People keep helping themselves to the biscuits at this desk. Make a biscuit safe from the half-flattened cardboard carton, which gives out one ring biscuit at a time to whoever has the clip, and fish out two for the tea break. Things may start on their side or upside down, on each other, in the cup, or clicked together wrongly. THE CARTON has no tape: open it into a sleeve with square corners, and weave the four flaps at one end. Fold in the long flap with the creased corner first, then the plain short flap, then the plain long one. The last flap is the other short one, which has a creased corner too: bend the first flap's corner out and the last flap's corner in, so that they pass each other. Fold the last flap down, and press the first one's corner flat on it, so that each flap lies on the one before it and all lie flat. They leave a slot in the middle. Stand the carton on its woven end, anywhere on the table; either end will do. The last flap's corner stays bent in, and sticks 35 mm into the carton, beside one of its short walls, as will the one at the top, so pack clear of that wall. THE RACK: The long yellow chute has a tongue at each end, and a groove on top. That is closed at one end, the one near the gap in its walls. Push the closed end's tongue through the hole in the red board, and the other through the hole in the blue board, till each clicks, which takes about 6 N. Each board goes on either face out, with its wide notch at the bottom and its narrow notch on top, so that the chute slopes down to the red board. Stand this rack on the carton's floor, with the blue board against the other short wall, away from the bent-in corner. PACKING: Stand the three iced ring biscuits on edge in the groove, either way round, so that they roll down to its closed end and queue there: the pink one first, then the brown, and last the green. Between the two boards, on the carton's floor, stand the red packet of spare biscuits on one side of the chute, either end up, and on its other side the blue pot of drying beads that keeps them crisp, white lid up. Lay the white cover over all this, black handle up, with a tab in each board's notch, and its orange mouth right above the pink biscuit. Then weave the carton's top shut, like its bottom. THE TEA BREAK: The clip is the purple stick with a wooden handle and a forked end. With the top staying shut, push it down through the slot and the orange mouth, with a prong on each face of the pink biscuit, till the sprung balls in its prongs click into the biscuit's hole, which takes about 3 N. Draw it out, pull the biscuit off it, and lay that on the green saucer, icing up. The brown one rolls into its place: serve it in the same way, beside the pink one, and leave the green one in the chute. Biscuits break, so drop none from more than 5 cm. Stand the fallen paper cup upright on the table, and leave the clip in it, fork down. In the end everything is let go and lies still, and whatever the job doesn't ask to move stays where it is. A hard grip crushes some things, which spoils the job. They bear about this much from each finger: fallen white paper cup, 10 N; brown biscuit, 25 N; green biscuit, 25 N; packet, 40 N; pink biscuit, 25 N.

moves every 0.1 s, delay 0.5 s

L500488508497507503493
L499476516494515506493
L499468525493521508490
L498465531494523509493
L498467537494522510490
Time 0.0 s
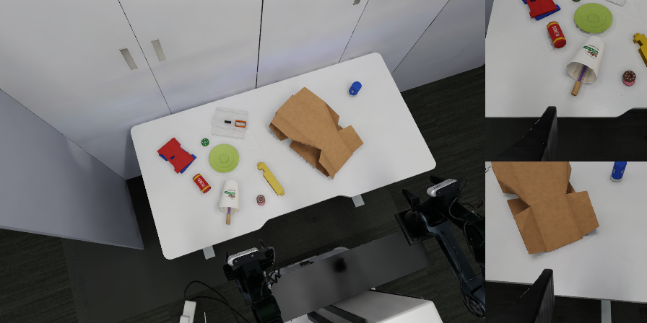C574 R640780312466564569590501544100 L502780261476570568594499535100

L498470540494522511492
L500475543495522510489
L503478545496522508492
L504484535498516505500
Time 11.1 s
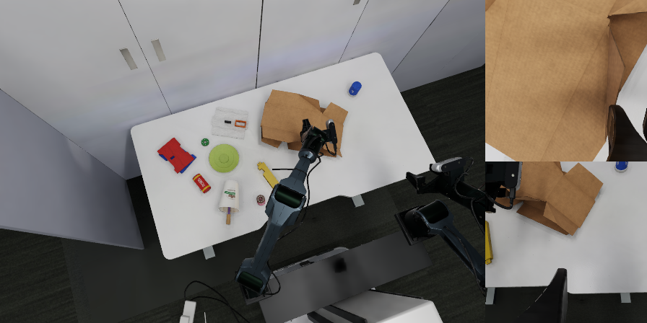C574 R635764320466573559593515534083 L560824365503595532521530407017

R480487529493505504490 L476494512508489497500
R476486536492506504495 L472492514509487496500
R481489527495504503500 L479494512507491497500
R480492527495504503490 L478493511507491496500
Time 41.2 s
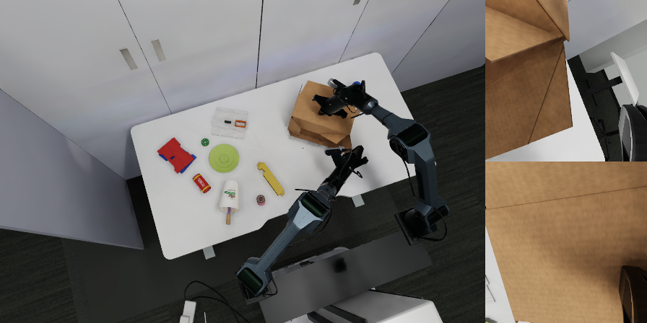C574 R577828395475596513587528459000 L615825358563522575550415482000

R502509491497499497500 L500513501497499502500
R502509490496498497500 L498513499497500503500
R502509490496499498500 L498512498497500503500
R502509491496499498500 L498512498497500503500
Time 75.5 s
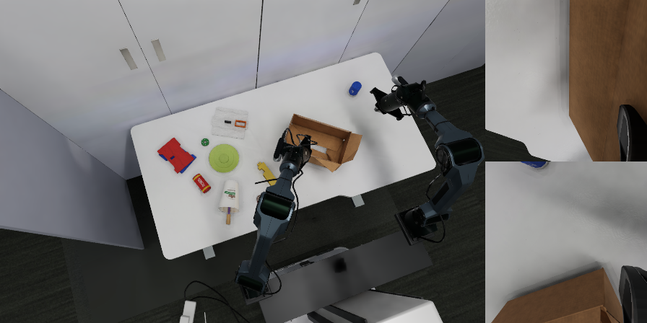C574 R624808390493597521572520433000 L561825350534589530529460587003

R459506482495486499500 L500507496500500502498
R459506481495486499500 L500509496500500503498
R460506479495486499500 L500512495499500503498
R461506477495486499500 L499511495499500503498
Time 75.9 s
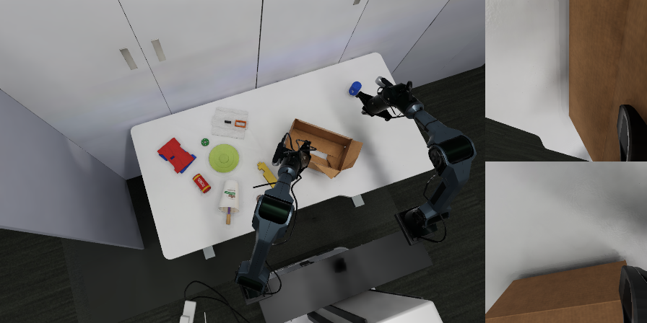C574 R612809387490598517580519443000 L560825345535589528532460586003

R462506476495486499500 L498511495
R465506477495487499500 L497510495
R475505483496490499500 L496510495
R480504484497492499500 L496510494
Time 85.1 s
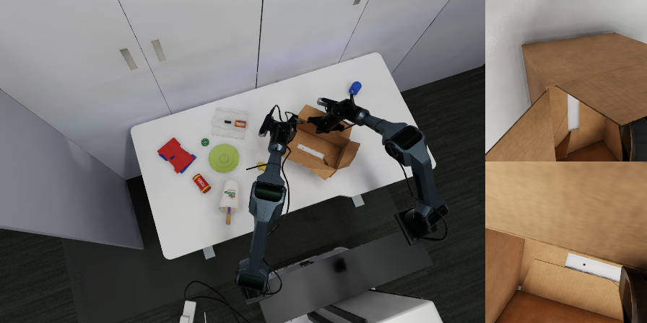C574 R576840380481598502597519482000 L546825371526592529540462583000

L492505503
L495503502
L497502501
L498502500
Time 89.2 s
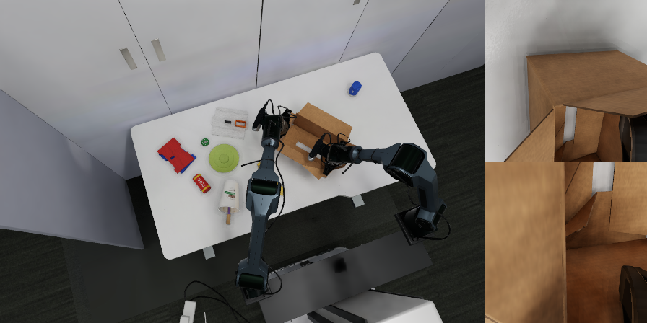C574 R590843350518597519548475584000 L540827377527592528541463583000

L497500501
L497500501
L497500501
L497500501
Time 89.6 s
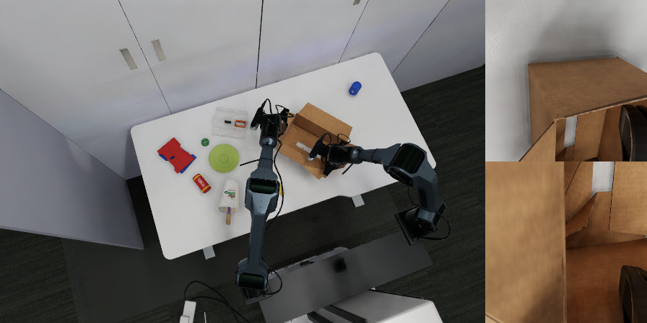C574 R590843350518597519548475584000 L539828378527592528541463583000

L498500501
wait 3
R495491504 L503485498501500501514
R490483508 L505470497501500501506
R489470508 L492465499501500502536
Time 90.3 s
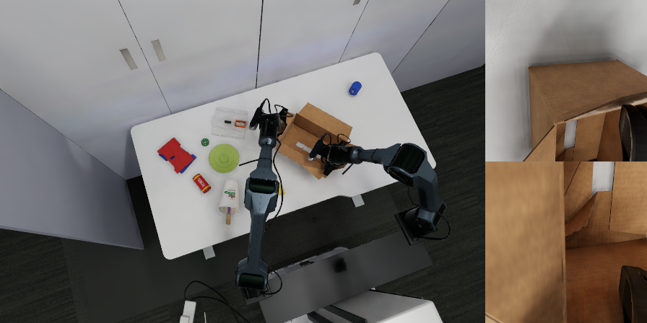C574 R590843350518597519548475584000 L538828379527592528541463583000

R488459508 L480466501501501504533
R489461505 L477475502501501504522
R487465502500500503514 L469482503501502505538
R484468499500501503507 L464485504502502506534
R481469497500501504500 L461486504502503507519
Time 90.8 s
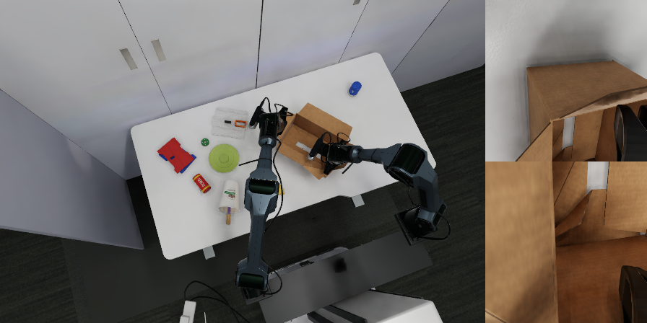C574 R590839351520596519548473584000 L537823379526592529541462583018

R471474492501502506509 L461490503501503507506
R462480487502503508513 L461494502501503507500
R456484484502504509507 L461499501501503507500
R455485481501506510514 L462506500500503507505
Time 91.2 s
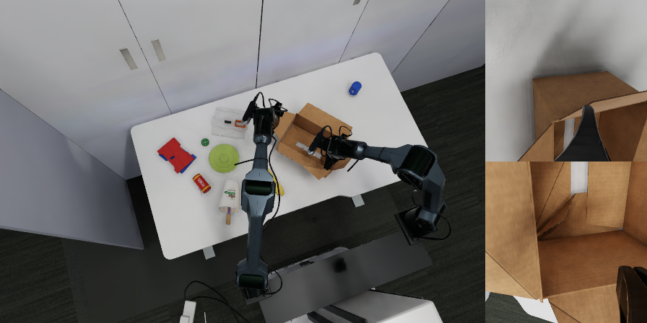C574 R588828352520596519548473583006 L529817380522593530543463583061

R456487480500506510514 L462511499499503507505
R458489478500506509507 L462514499499503507500
R470493485500504507500 L476511499499503504500
R471493483499504507512 L475510498500503504505
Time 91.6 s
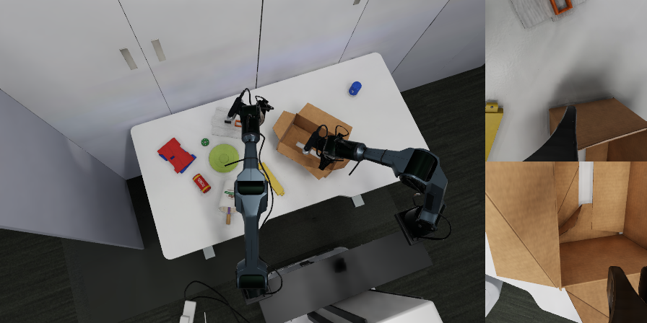C574 R578820348515597521551474582017 L512815382515594532548465581075

R469492480499505507512 L472511499501503505505
R463489475499505508506 L466514498500503506500
R471492481499504507500 L475511498500502505500
R473494481498504506500 L474513496499502505513
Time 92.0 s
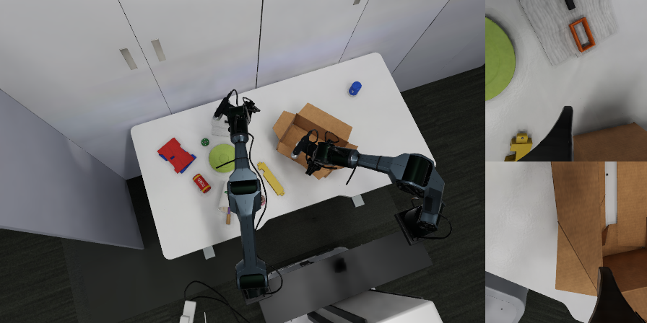C574 R566816341508597521557478579030 L499819381509595530551470580079

R472494478497504507500 L471513496500502505513
R467493474497505507500 L466516495499503506507
R474495480498503506500 L477513496499503504500
R476503485497504505505 L474513494499503505500
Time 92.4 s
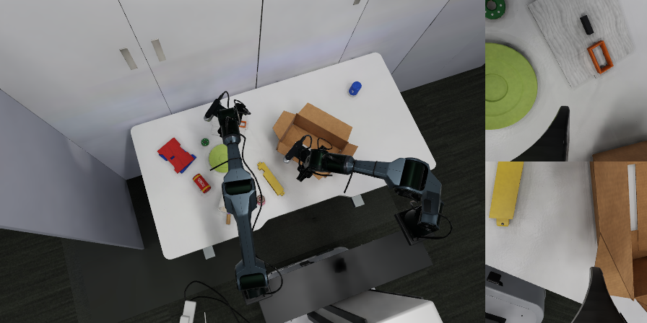C574 R558813335503598521561482577041 L489822380505595530555472579083

R476511489496505504505 L470512493499503505500
R473516488495506505500 L466514492499504506500
R479511490496504504500 L477512494499503504500
R480519495495505503511 L475513492499502505500
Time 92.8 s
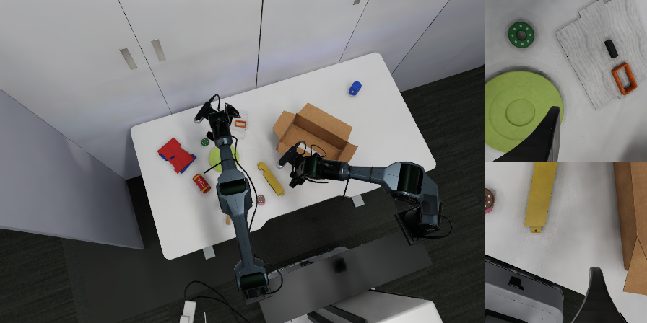C574 R550812328498598519565486575041 L479827379501596529558476578096

R479527500494506503511 L472514490498503505500
R478536502494507502505 L468516489498504506500
R480540504493508502500 L465517486497504506500
R480541505494509503500 L463517485497503506500
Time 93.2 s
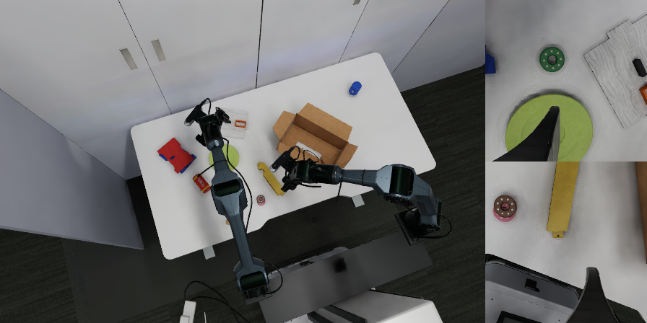C574 R545816324498599516569490572045 L468830376496596528561480577096

R480541506494509504500 L464516484497504506500
R484527505496507504500 L478512490498503504500
R485527505496507504500 L479512489498503504500
R485531506495507504500 L476513486498503504500
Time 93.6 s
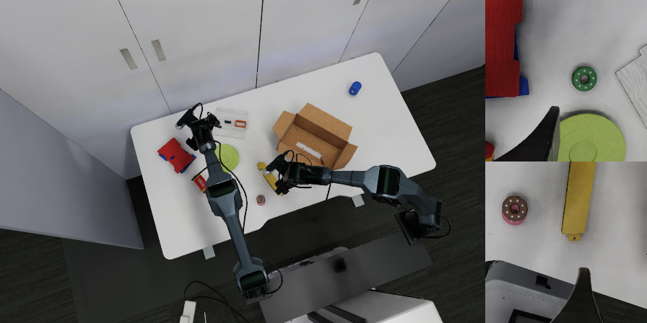C574 R541827323501599510572492568055 L458834373492596526564485575096

R484535506495508504500 L474514485498504504500
R488528505496507504500 L479512488498503503500
R490514504498504504500 L481510488498503503500
R489503504499503504500 L485509490498503503500
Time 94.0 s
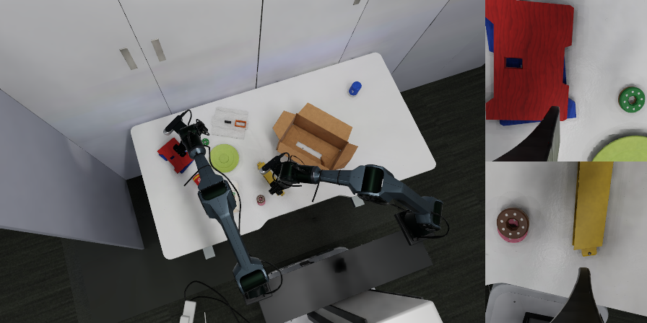C574 R539839324503600505577495563055 L447839367487596524566490574096

R488498504500502505500 L487508492498503503500
R490498504500502504500 L490508493498502502500
R492499503500502504500 L492507494
R492499503500502504500 L493504495500502501500
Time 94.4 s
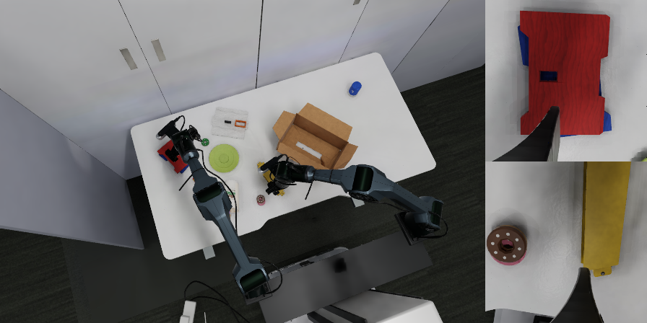C574 R539849324504600501581496559055 L439842363485596522569494572096

R493500503500501503500 L494503497
R495500503 L495503497500502502500
R497500502 L496502498
L497503498
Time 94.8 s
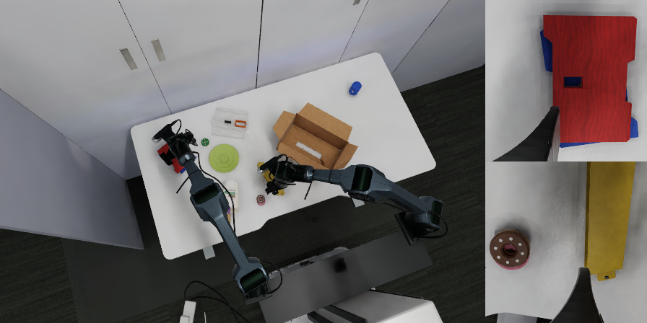C574 R537849325503600501581497558055 L435845360483597520571497571096

L499502499
L500502499
L502502500
L503502500
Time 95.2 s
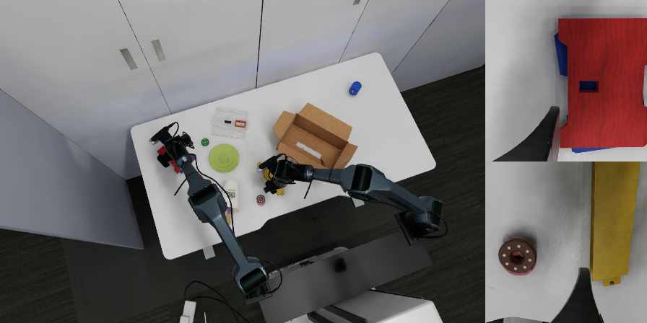C574 R536849326500600501582500557055 L432846358482596520572499570096

L503502501
L503502501
L503501501
L502501501
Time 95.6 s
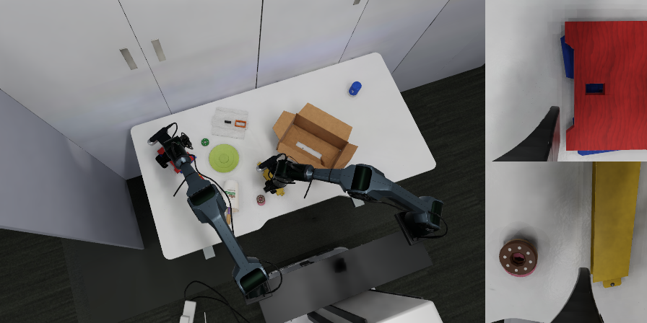C574 R536849326500600501582500557055 L430846358482596520572499570096

hold
hold
hold
R501512500 L501511504499501500500
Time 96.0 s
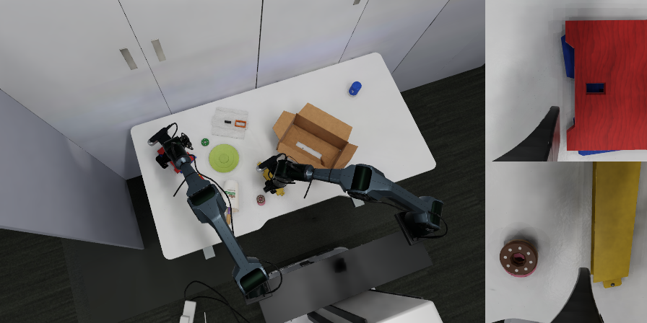C574 R535849326500600501582500557055 L430846357482596520572499570096

R501521500 L501520507
R501524500 L502524508
R501522500 L502521506
R500517500 L501516505
R499510501 L500508503
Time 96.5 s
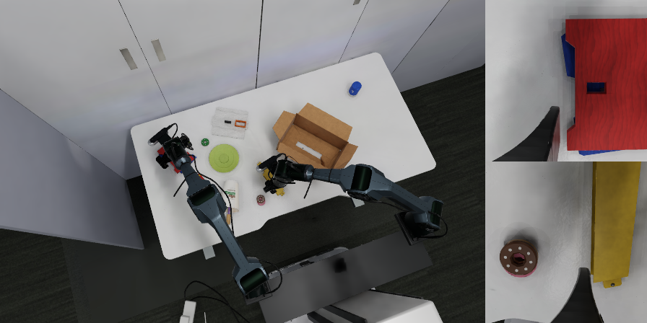C574 R535849326500600501582500557055 L430847357482596520572499570096

R499508501 L500507502
R499508501 L500507502
R499508501 L500507501
R499509501 L500507500
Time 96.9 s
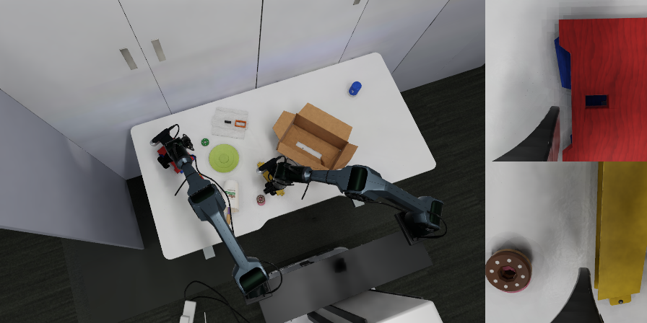C574 R536857325500600500582500557055 L430854359482596520573500569096

R499508501 L499507500
R499508501 L499507500
R500507501 L499506499
R500504501 L499503498
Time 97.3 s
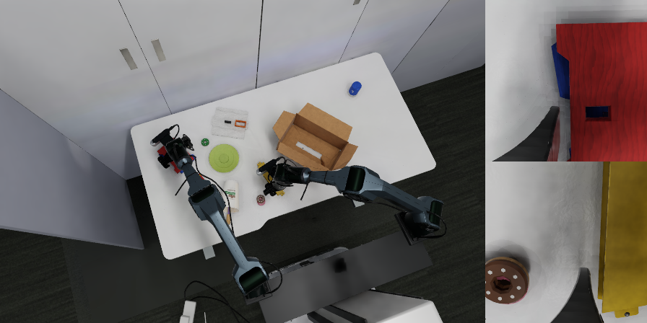C574 R536860325500600500582500557055 L430857361481596520573499569096

hold
R500500501500500500460 L500499499499500499460
R500500501500500500460 L501498499499500499460
R500500501500500500460 L501499499499500499460
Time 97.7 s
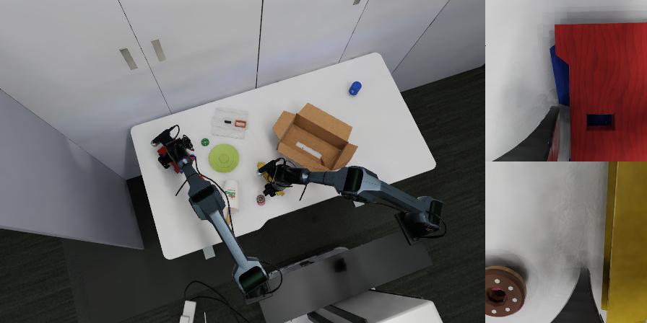C574 R536863325500600500582500557055 L429860361481596520573500569096

R500500500500500500468 L501499499500500500460
R500500500500500500468 L501499499500500500460
R500500500500500500468 L501500499500500500460
hold
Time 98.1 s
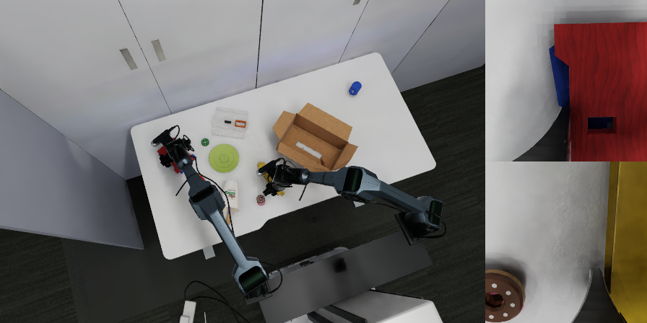C574 R536864325500600500582500557033 L429861361482596520573500569076

hold
hold
hold
hold
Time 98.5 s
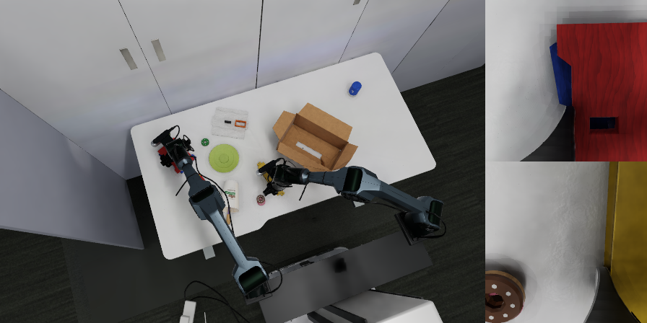C574 R536864325500600500582500557033 L429861361482596519573500569077

R501491500 L500493500
R501482499 L500485501
R502480499 L499487501
R500480499 L499489502
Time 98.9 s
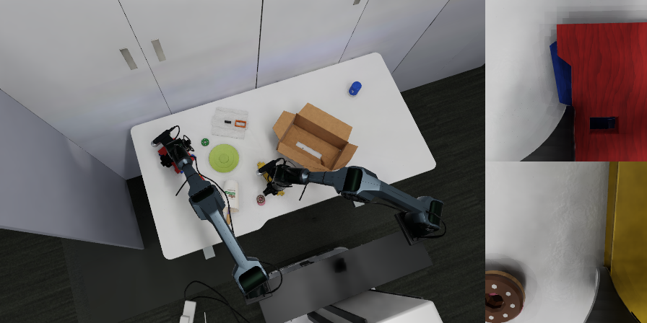C574 R536864325500600500582500557033 L430861361482596519573500569077

R501483499 L499492502
R503486498 L499495501
R504487498 L499495501
R503487498 L499495501
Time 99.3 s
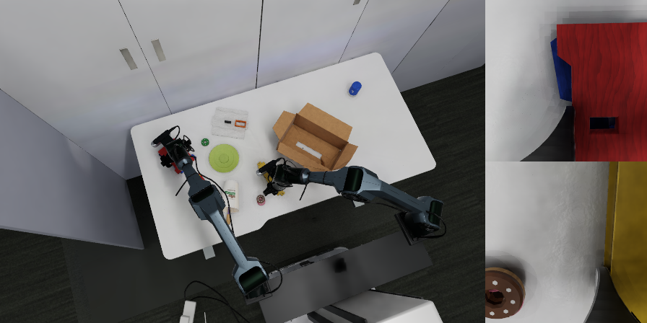C574 R536861325499600501582500557033 L430859360482597519573500569077

R503490498 L499495501
R503492498 L499496501
R503494498 L499498501
R503495498
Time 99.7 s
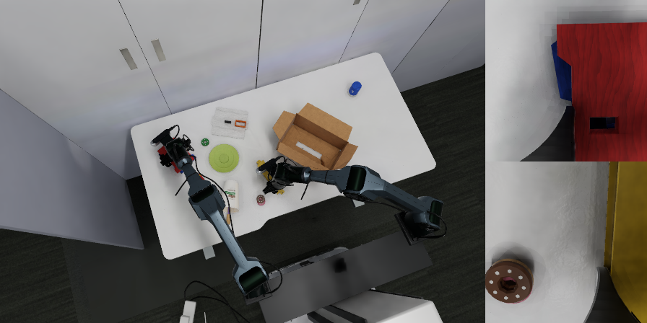C574 R535858326498600501582501557033 L430859360482596519573500569077

R502494498
R502494498
R502495499
R501497499
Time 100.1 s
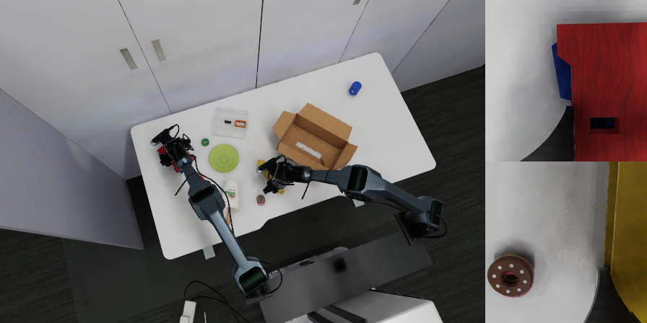C574 R535857326499600501582501557033 L430858360482596519573500569077

hold
hold
hold
hold
R502485494498492502490 L503484503501501501490
